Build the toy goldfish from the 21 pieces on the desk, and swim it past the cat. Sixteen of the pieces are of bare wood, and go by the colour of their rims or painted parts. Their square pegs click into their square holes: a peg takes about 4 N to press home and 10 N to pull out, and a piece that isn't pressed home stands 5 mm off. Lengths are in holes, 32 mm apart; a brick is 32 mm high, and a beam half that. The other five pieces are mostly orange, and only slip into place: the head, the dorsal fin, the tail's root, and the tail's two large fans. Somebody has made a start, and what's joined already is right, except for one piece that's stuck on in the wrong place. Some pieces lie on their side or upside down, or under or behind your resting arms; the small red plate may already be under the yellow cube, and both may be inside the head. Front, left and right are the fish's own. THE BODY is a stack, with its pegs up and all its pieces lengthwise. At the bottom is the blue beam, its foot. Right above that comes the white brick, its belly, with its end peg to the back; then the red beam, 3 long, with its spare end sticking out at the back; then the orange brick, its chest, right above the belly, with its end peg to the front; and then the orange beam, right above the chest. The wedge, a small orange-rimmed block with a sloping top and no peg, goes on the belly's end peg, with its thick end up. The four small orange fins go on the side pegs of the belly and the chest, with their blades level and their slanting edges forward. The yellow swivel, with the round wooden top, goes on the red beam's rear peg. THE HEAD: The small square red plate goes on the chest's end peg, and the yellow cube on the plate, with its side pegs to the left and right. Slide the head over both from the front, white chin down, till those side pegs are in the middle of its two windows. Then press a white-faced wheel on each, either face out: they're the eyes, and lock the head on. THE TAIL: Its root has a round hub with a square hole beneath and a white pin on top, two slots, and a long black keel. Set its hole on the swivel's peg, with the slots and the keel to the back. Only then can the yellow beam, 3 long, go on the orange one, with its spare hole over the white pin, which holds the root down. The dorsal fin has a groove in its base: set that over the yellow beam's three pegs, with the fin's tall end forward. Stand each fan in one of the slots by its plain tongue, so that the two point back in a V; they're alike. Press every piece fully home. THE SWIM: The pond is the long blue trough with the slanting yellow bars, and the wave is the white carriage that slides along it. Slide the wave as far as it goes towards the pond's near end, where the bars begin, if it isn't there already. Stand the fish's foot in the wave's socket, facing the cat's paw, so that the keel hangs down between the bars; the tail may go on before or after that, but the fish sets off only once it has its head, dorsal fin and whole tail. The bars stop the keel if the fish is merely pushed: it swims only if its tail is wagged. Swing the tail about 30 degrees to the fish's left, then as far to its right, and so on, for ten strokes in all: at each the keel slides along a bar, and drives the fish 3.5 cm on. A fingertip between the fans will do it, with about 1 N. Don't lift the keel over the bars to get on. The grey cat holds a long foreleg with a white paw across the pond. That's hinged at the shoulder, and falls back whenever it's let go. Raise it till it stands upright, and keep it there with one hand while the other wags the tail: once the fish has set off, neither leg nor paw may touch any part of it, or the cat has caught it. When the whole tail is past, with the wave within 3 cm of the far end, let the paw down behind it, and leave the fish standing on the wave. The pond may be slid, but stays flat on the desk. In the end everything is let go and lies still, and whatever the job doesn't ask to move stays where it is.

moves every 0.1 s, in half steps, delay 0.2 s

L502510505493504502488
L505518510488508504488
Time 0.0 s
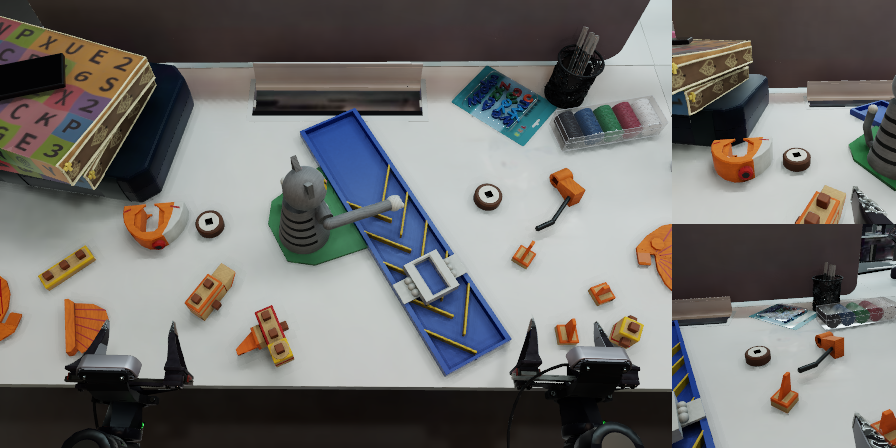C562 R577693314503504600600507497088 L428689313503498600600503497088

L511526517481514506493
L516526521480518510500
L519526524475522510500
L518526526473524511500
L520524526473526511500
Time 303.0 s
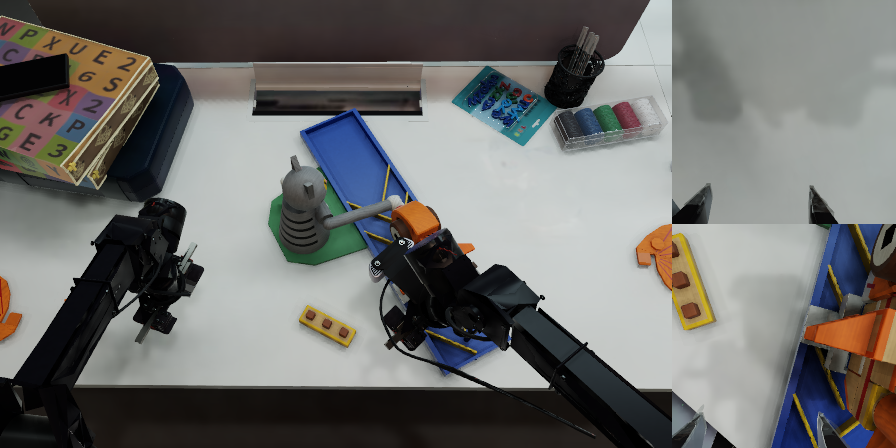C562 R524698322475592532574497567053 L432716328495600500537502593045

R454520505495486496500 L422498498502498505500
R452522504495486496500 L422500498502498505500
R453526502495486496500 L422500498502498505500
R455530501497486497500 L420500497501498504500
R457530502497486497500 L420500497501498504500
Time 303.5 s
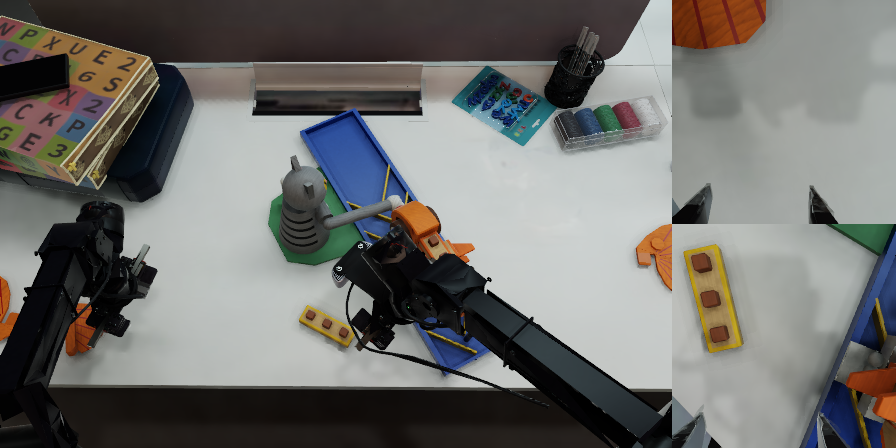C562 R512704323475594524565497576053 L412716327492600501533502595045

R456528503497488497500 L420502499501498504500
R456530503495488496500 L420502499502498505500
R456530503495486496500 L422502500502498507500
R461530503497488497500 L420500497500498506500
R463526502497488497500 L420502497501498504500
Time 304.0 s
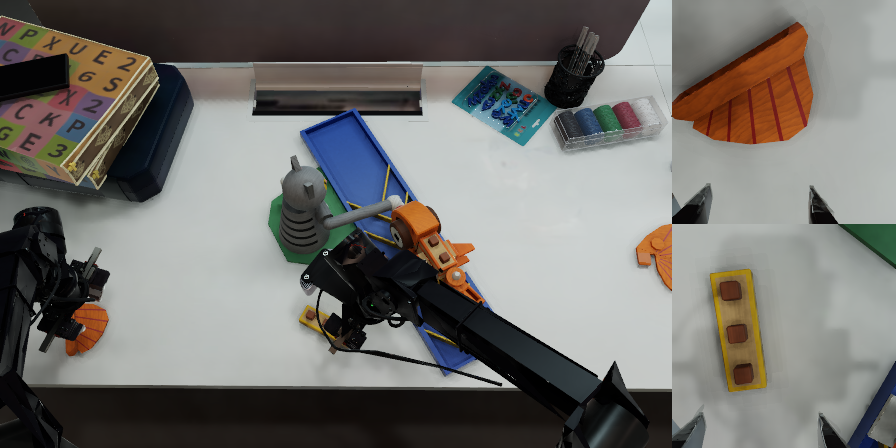C562 R502711324476595519557498582053 L394716326490600501528501596045

R465526502496488499500 L419502494501498504500
R468524501496490499500 L421502495501498504500
R470522500497490497500 L421502495501498504500
R470520500497490497500 L421504495502498505500
R484512497497494497500 L421504495502498505500
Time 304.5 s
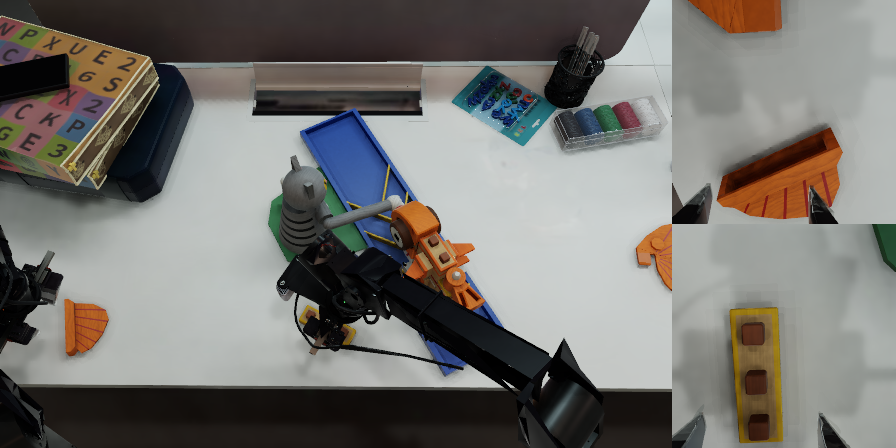C562 R493718325476596515551499586053 L376716325488599501525502597045

R498506495 L429504498501498504500
R502500494 L439504499
R502502494 L454504498501500504500
R502502494 L463502497
R502502494 L466502501501498503500
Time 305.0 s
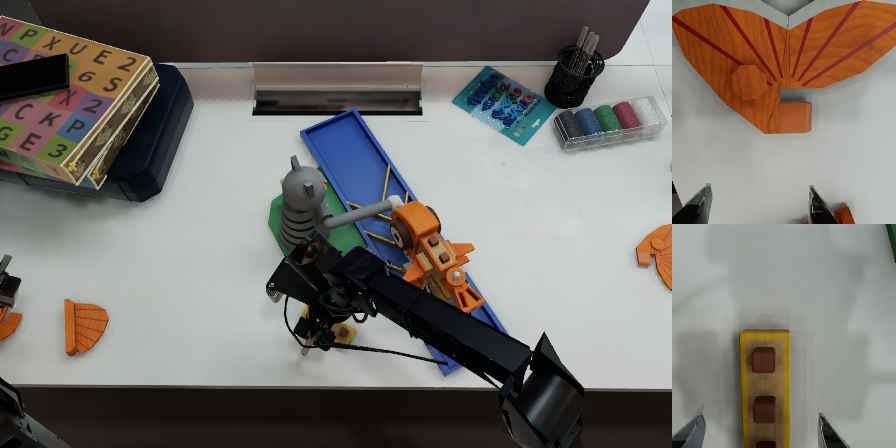C562 R490720326477596513548500588053 L359717323485599502522502598045

R501502496 L470502500
L477502500
L480502501
L481502500
L482502498499500502500
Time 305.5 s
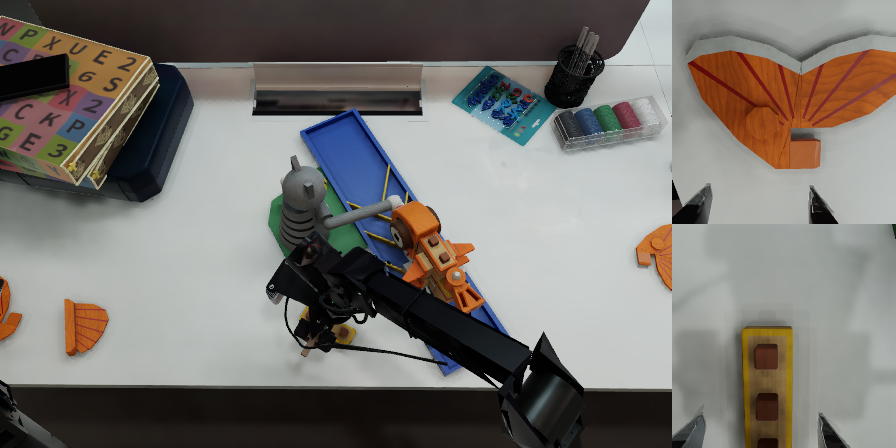C562 R490720325477597513548500588053 L353717323484599502521501598045

L482502498
L487502500
L492502499
L494500500
L494500500
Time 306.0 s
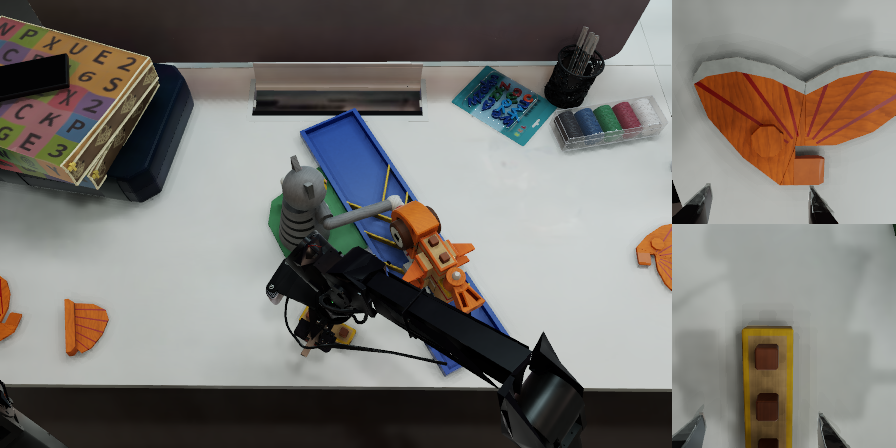C562 R490720325477597513548500588053 L350717323484599502521502598045

L496500501
hold
hold
hold
R497516503 L500518500502496505495
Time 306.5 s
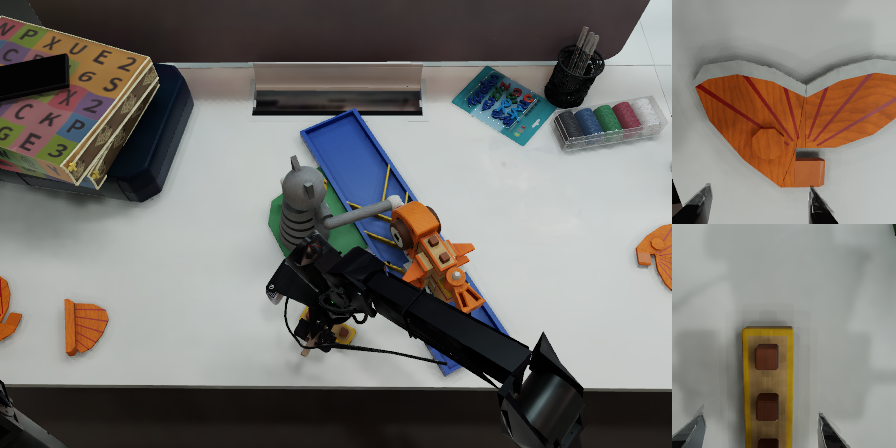C562 R490720325477597513548500588053 L350717323484599502521502598045

R494528506 L500534500503492510495
R494526506 L501526503503492510500
R494524506 L494516506504496508500
R493522508 L492514506502498505500
R494524506 L493518502
R494520504 L496520501
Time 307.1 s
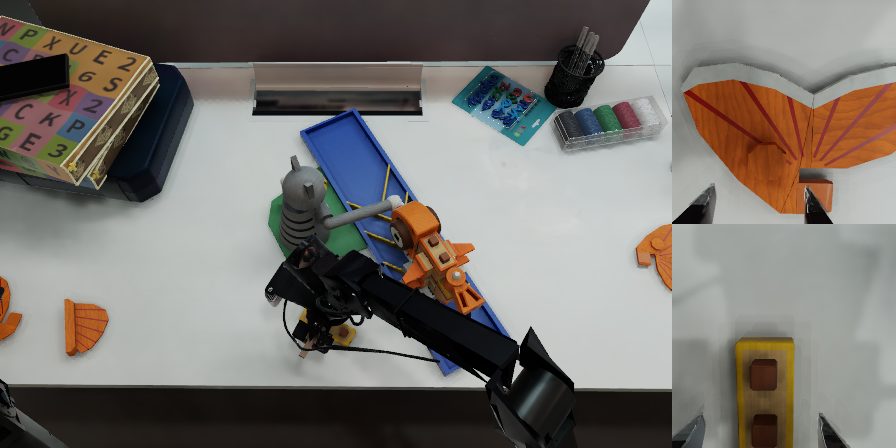C562 R489725326478597512548500588053 L350723323479598501518502598041

R497512503 L496514499
R497510503 L496512501
R496512505 L496514501
R496516505 L498518499
R495518502 L498518499
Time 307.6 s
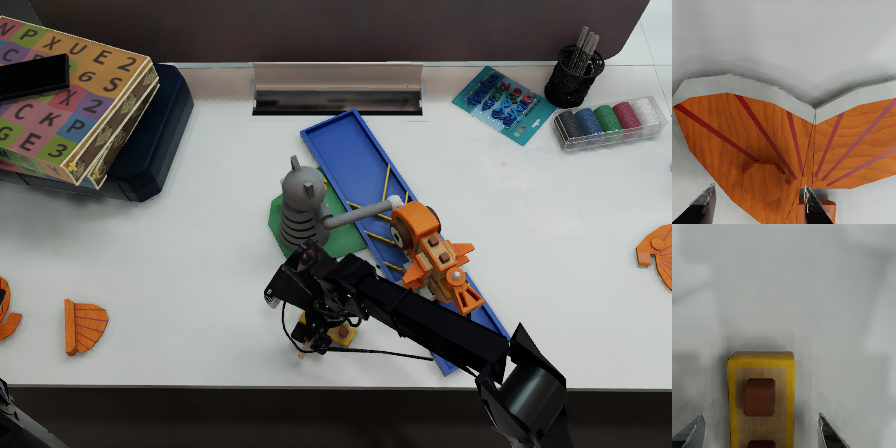C562 R488728326478597512548500588053 L348726323479598502518502598041

R497512503 L498510499
R499506502 L498504499
hold
hold
hold
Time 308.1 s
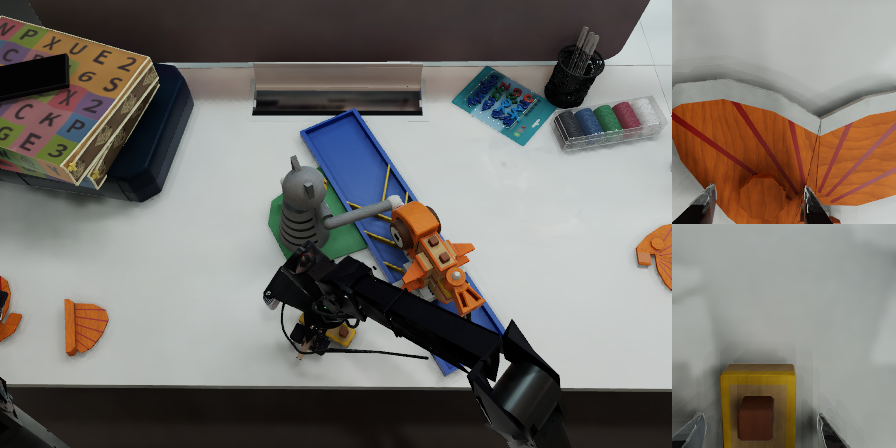C562 R488731327478597512548500588053 L348729323479598501517502598041

hold
hold
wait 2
R500498500502500501460 L502502501501500498460
R500498500502500501460 L502500501500500500460
R499496502502500501460 L500500500500500500474
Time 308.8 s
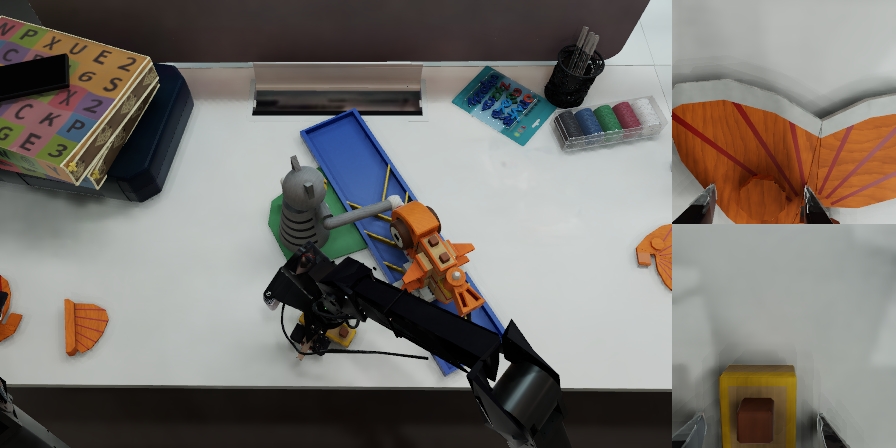C562 R488731327477597512548500588047 L348729323479598502517502598034

R499496502500500500470 L500500500500500500479
R499496502500500500470 L502500501500500500479
R500498500500500500470 L502502501500500500479
R501478498
R503458499
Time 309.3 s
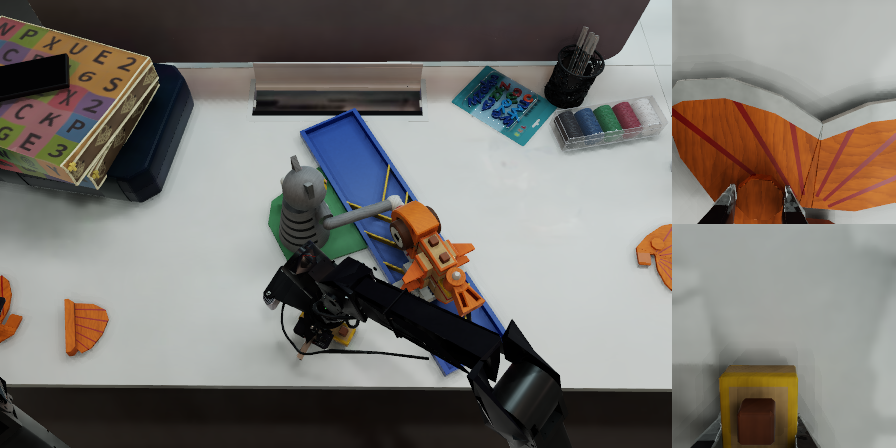C562 R488731327477596513548500588031 L348729323479598502517502598022

R511436504500504500490 L500490500
R521430506500506500490 L500480500
R523446506498506499490 L502478501
R531452509499510497490 L499472502
R541450510499514497490 L499466502
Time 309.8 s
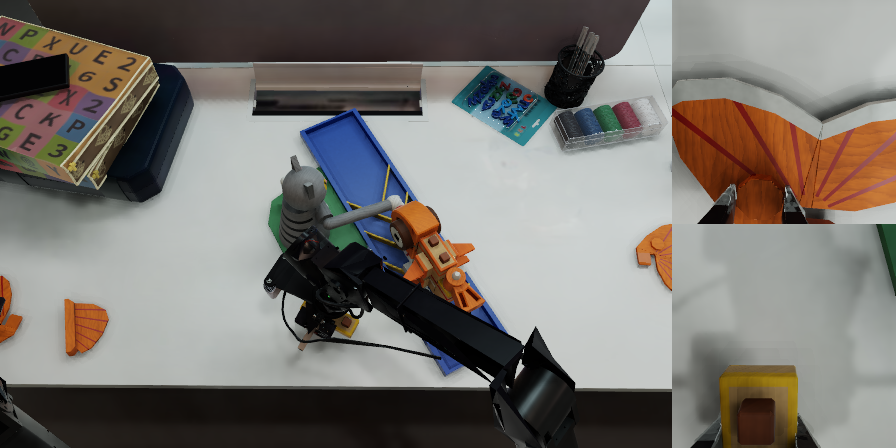C562 R489719328477596514549499587031 L348728323479598501517503598022

R548440515498518499490 L499462502
R531460513498512499490 L500472500
R532464511498512499490 L500476500
R540458512499516497490 L500474500
R550444520498520499490 L499468502
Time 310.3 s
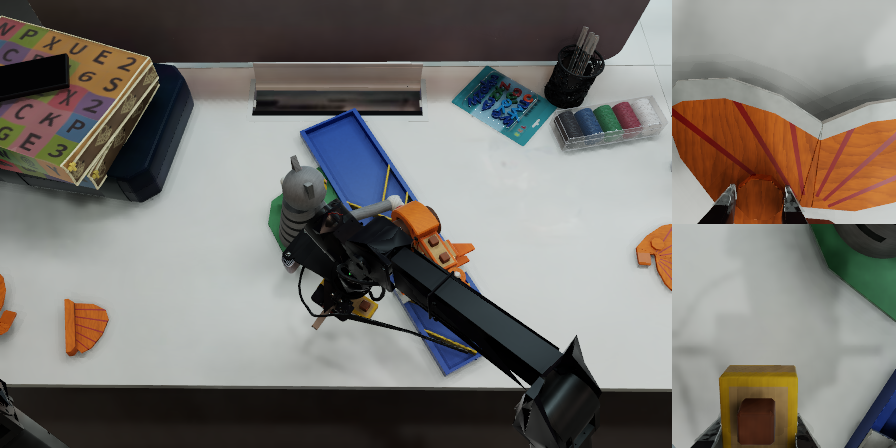C562 R497708331478596516556500583031 L348724323479598501517503598022

R533464514500514500490 L497476501
R539470510499514497490 L497484501
R545464510499516497490 L500490500
R558452516498520499490 L499490502
R540468512498514499490 L497490501
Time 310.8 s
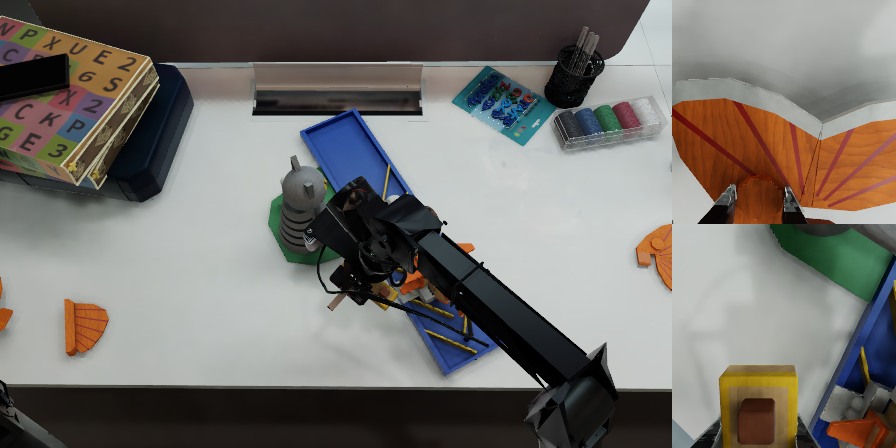C562 R504699334480596517564500577031 L348721323479598501517503598022

R543478511498514499490 L497490501
R554478515498518499490 L500492500
R568470522498524499490 L500494500
R568478522498526499490
R560492517498524499490
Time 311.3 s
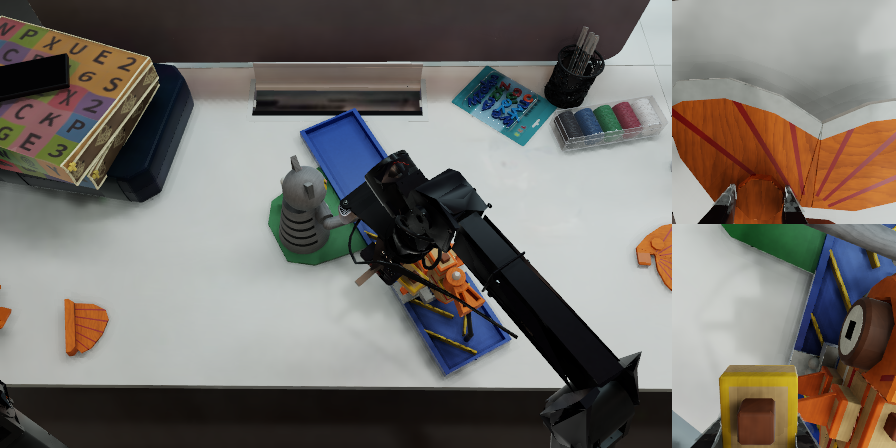C562 R518690339483597520575500566031 L348719323479598501517502598022

R552498516499520497490
R544502514499516497490
R533502510498512499490
R525506507500510500490
R517512506500508500490
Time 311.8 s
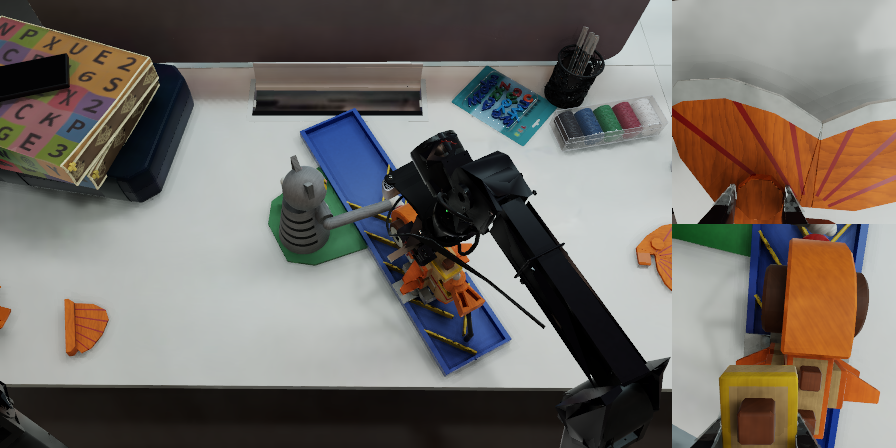C562 R530688343486597522585500553031 L348719323479598501517502598022

R513512507500506500490
R512510508502506501490
R512510508502506501490
R511508510502506501490
R512510508500506500490
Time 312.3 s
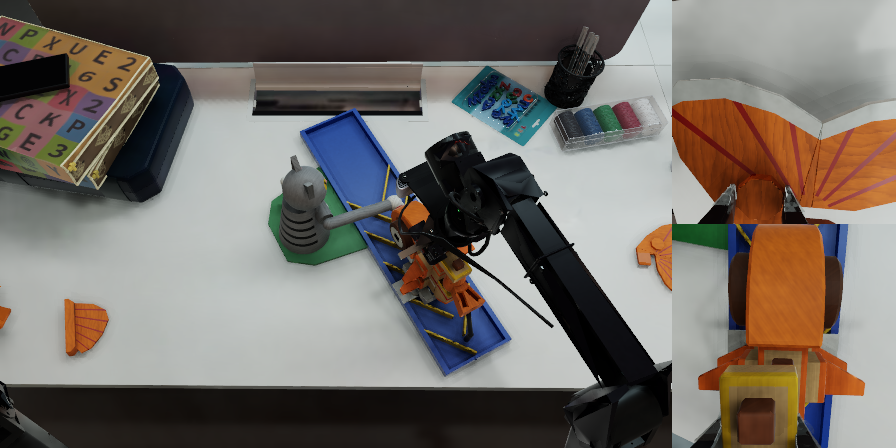C562 R534690344487597521587500549031 L348719323479598501517502598022

R509506505
R505504504
hold
hold
hold
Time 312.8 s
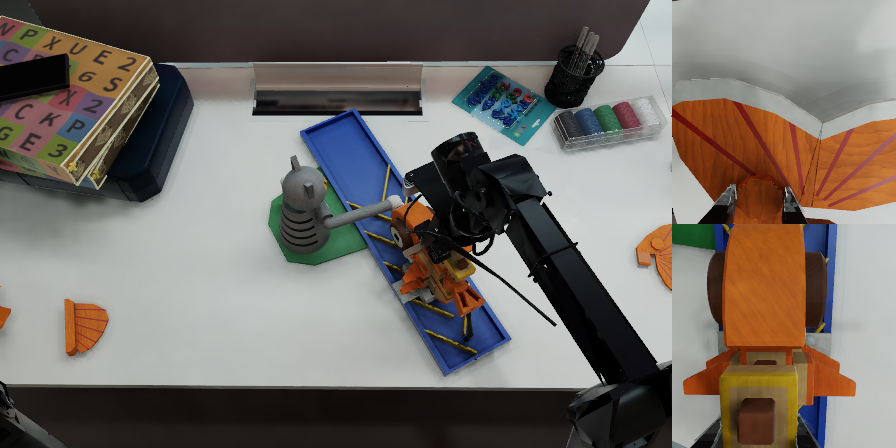C562 R536691345488597522588501547031 L348719323479598501517502598022

R499506504
R499512504
R499512502
R497512501
R497512501499502502490
R497508503
R497504501
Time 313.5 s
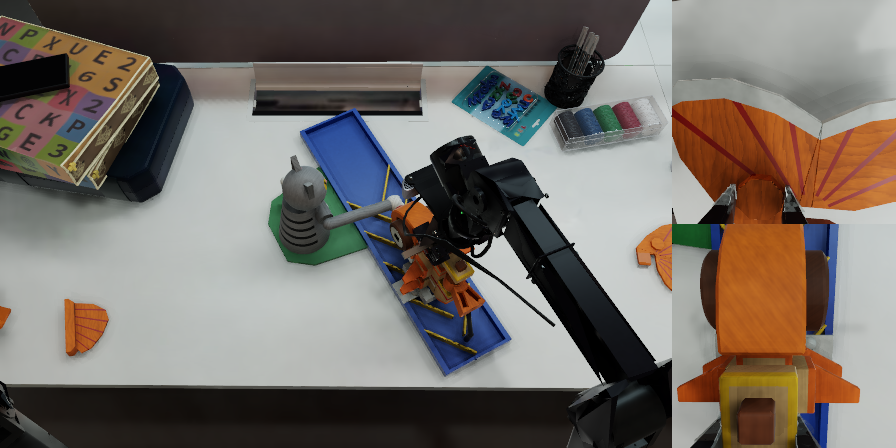C562 R536694345488597522589501546031 L348719323479598501517502598022

hold
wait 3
R497502501
R497504503501500503490
R497506503
R499506502
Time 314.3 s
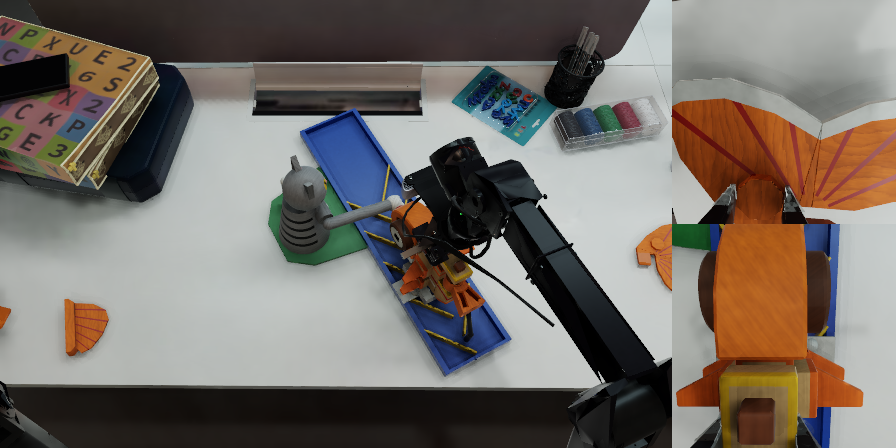C562 R536695345487597522589501546031 L348719323479598501517502598022

R498502499
R497502497
R501500498
R506498500
R503498497
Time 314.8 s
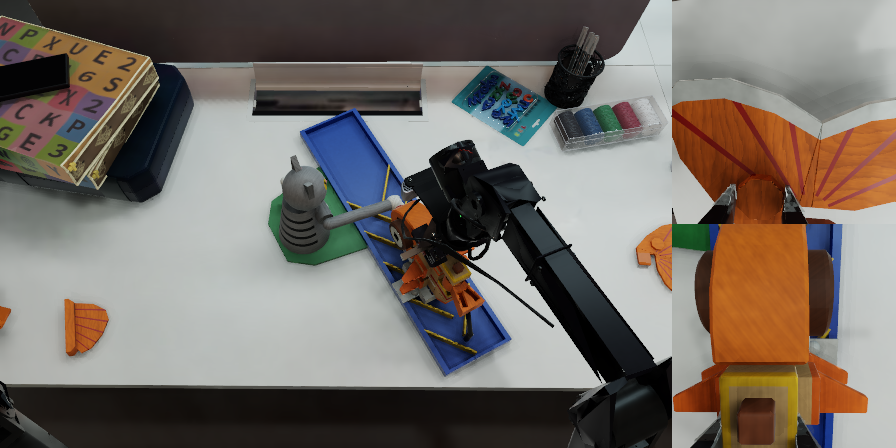C562 R536696346487597522589502546031 L348719323479598501517502598022

R498500493
R500500494
R501500496
R503500499
R500500500
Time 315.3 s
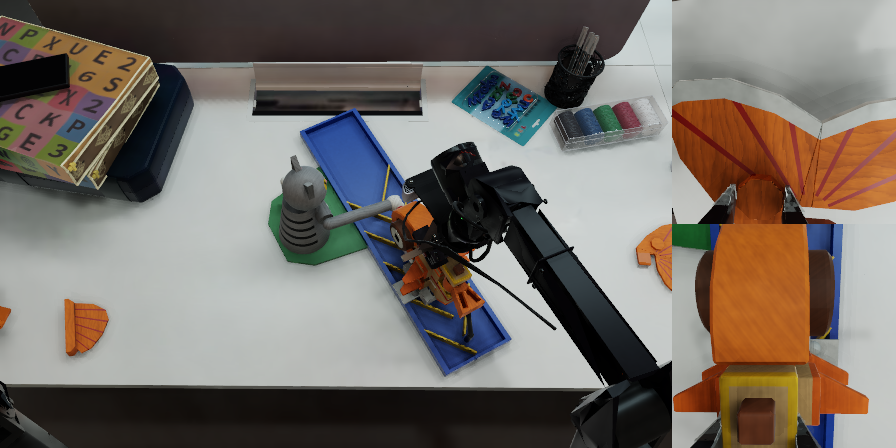C562 R536696345486596522589502546031 L348719323479598501517502598022

R499502502
R499504504
R499504504
hold
hold
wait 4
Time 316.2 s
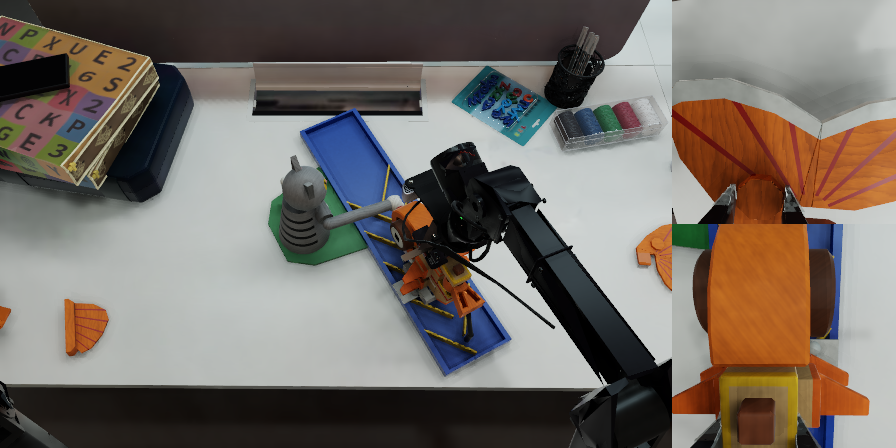C562 R536697345486597522589502546031 L348719323479598501517502598022

R506510489496500499490
R509520480491500497490
R514534473487500493490
R515546469482502491490
R516550467478500490490
R517550464476500489490
R514548460479500488490
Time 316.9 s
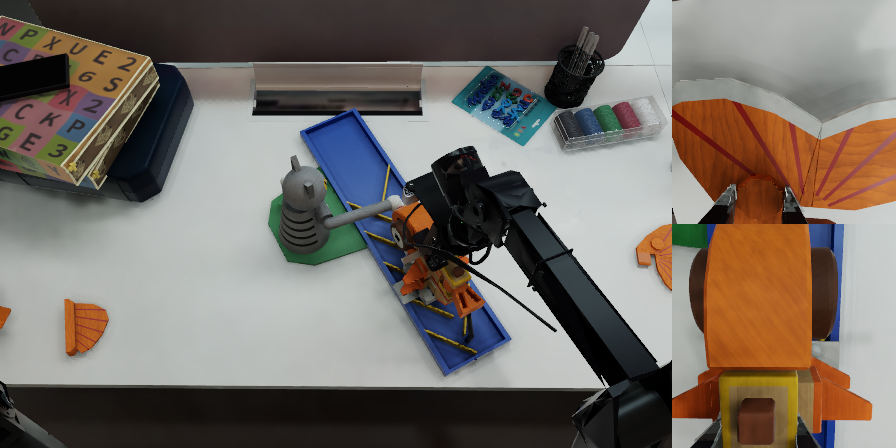C562 R536698345486596523589502546031 L348719323479598501517502598022

R512546460483500488490
R513546464479500486490
R512544466473500486490
R517544466469500491490
R520544461467500497490
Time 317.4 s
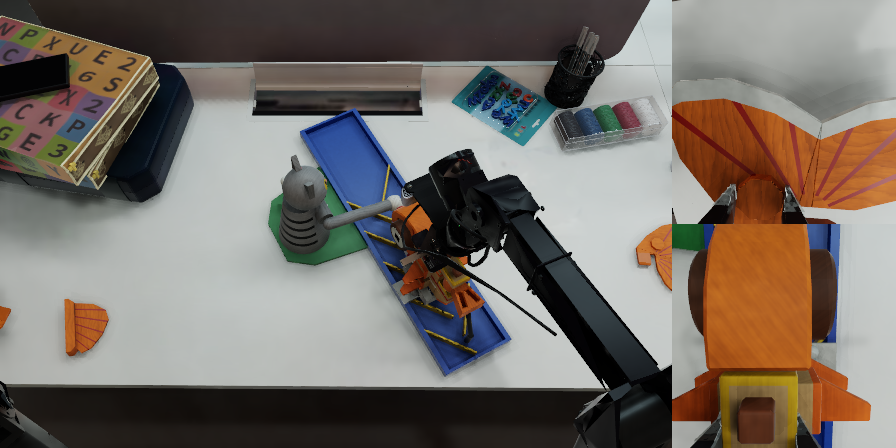C562 R536698346487596525589500546031 L348719323479598501517502598022

R520544456473500499490
R517546453477500498490
R513546458477500492490
R509544463477500487490
R506528472484500492490
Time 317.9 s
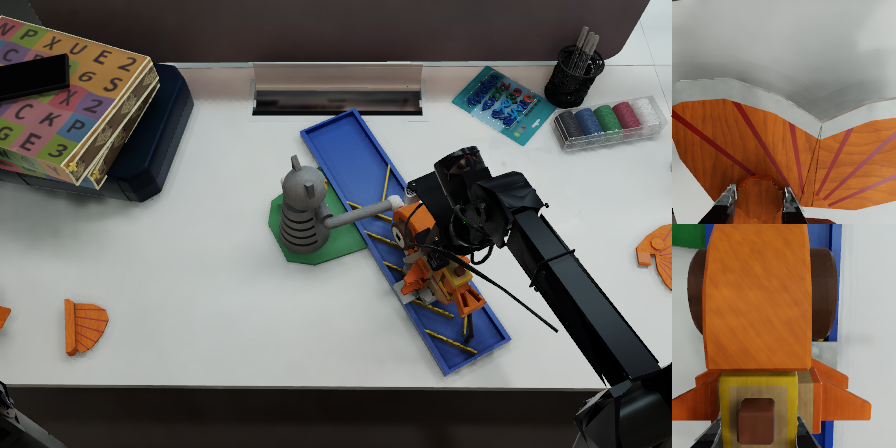C562 R537698345485596523589502546031 L348719323479598501517502598022

R506514479491500497490
R503506484494500498490
R501496490497500501490
R501498490
R501500490
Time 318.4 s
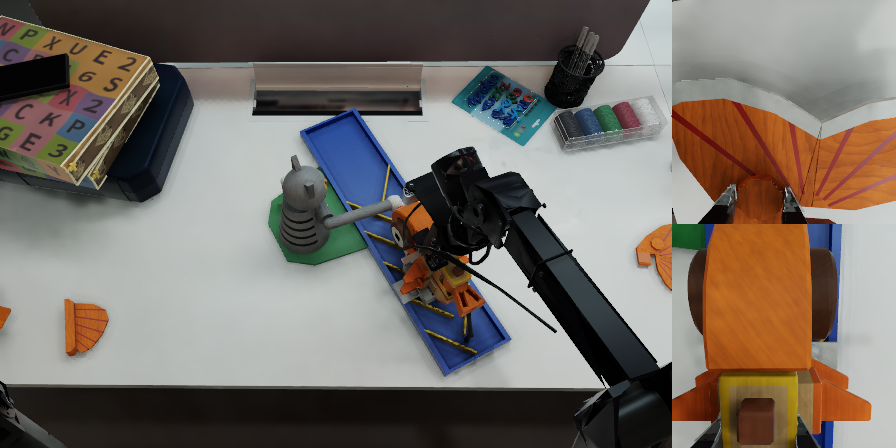C562 R536698345486596524589502546031 L348719323479598501517502598022

R501500490
R501500490
R501500492
R501500492
R501500492
R501500492
R500500494
R500500494
R499500496
R499502496
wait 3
R499500497498500499515
R499500497498500499515
R499500502500500500513
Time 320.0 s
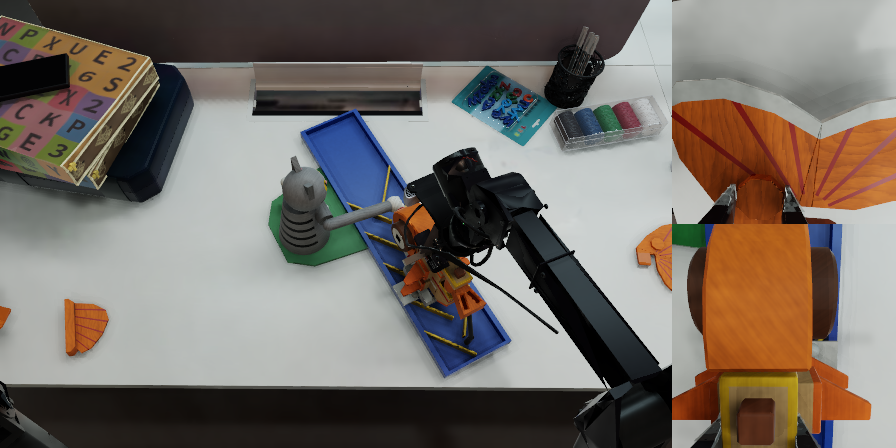C562 R537698344486596523589502546031 L348719323479598501517502598022

R501498520509502499500
R501498520509502499500
R503498514505502498500
R504500508
R506486502 L516496502499494496490
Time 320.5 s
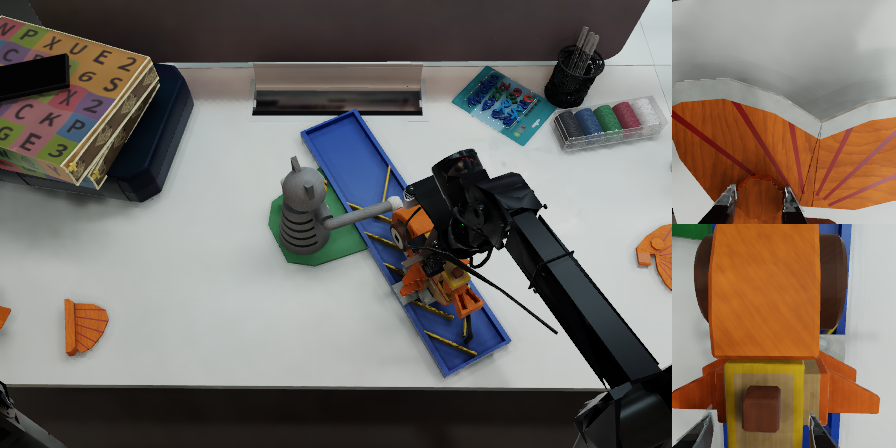C562 R536698343485597521589504546045 L348719323479598501517502598022

R507472498503500499500 L535494502496488492490
R507458492 L561490503494480487490
R510450484 L576484502493472485490
R507464487 L551488499495480490490
R485472482500502506500 L552490497496478488490
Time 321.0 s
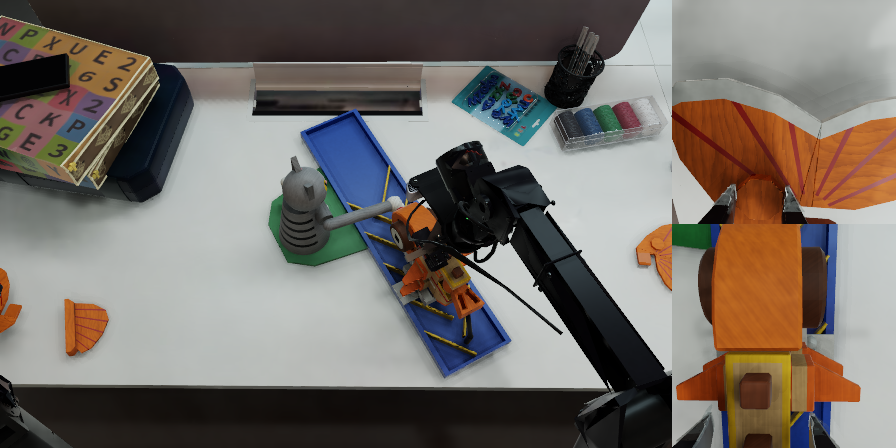C562 R537693344486596523589502545045 L355718323484599497510504599022

R464472476502506513500 L564488499495474485490
R457468476503506516500 L567486503495474485490
R448474479504506518500 L570486501495474485490
R441478481505508521500 L573486498493470483490
R442480484505508521500 L568488499493474485490
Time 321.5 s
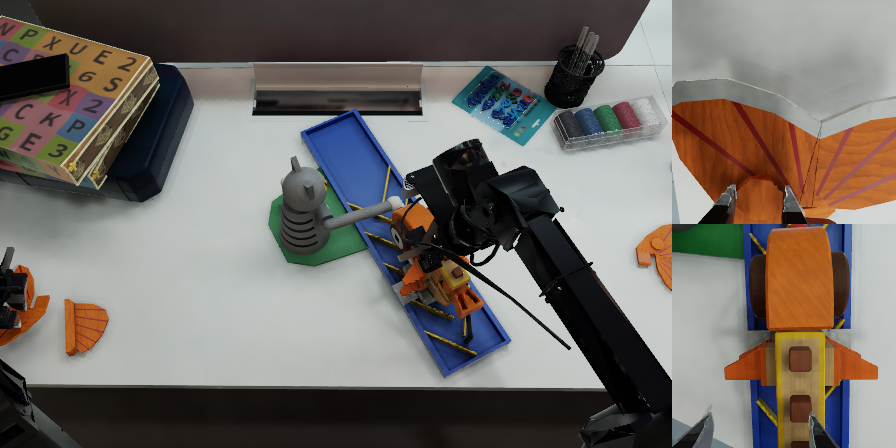C562 R533686340481595525590506543045 L368715324493599492496508600022

R441484485507510522500 L571486498493474485490
R438488484507512522500 L575484497493470485490
R441488485508508520500 L569486497493474485490
R440490489508510520500 L569486497491472484490
R434492487507510522500 L573486497491470484490
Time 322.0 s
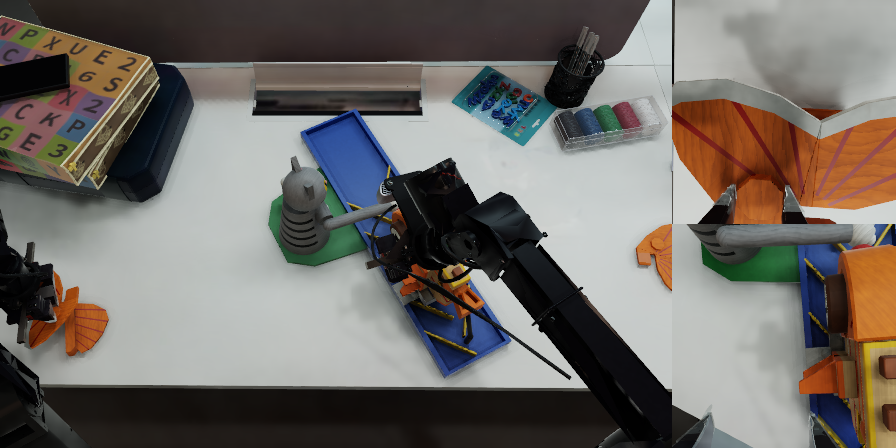C562 R518682335469590532591519537045 L385711325507599487476514596022

R442492490508510520500 L569486497491474484490
R442492490507510522500 L572488496491472484490
R438492489509512522500 L576488495489470483490
R443492488508510520500 L570490495491474484490
R445494489507510522500 L570490495489472483490
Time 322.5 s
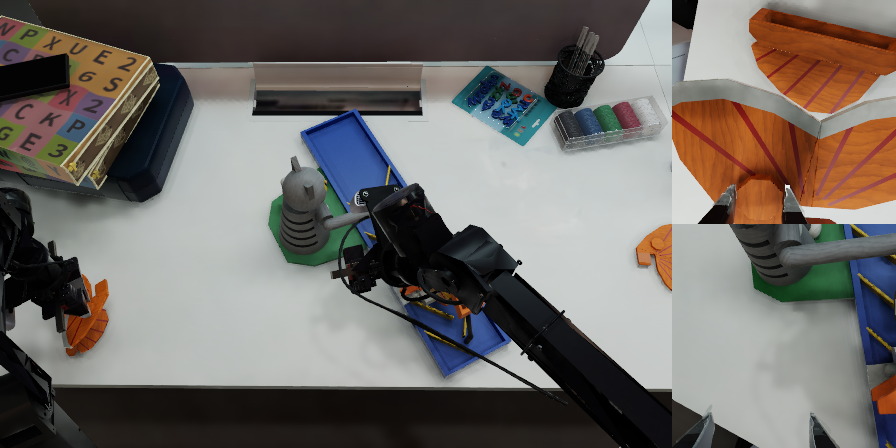C562 R505682332458583538590530532045 L399708326520597485460522589022

R441496487508510524500 L574492495489470483490
R445496487507508522500 L570492495489474483490
R443494486507510522500 L572492496490472481490
R440498485506512524500 L576492495488470481490
R448498486505508521500 L568492499491474484490
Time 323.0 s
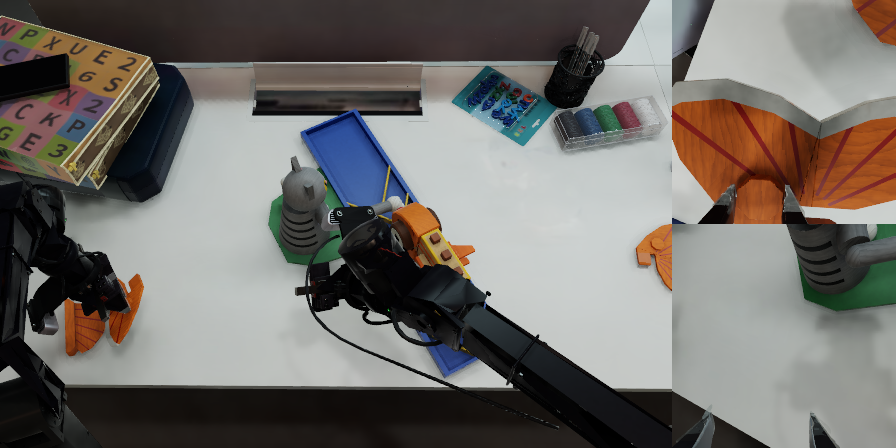C562 R493683327450575543586541529045 L414706326532594485448530580022

R448502486506510524500 L570492500491472484490
R444512484506510524500 L575492499489470483490
R448510484505508521500 L566492498489474483490
R453518490507510522500 L568492499488472481490
R451534489507510522500 L575492497488470481490
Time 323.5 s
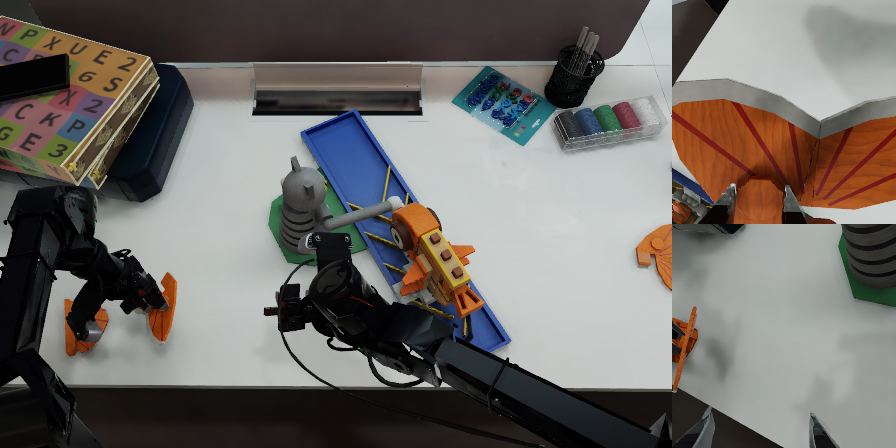C562 R479686322441564549580554525045 L431705326545588487437542565022

R455532488505508517500 L571492498490474481490
R462524493505508517500 L566490500490476481490
R467520497507508515500 L558492499489476483490
R470524496506506513500 L556492499491478484490
R475516498505504510500 L547494500492482487490
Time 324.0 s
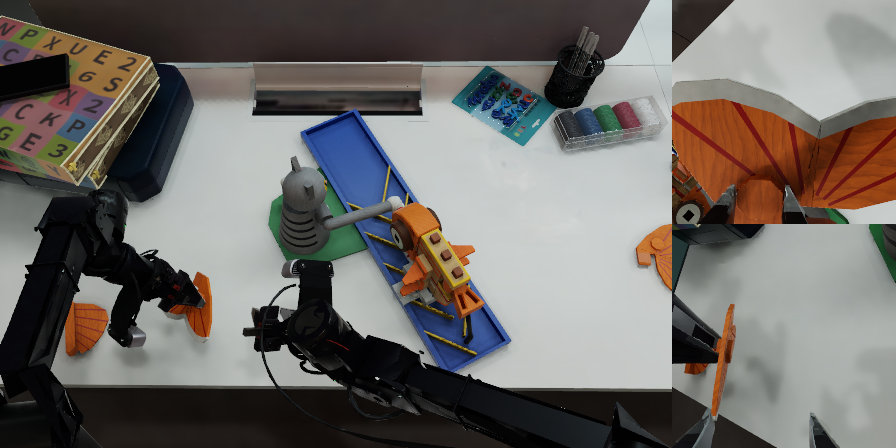C562 R471693319437556554575562522045 L443703326556583491432551552022

R479510499503504510500 L538494501491484488490
R484510498504504508500 L534494499491486488490
R486510497504502508500 L530494498493488489490
R488508498502502505500 L527496497494490492490
R487506500502502505500 L524496498494492492490
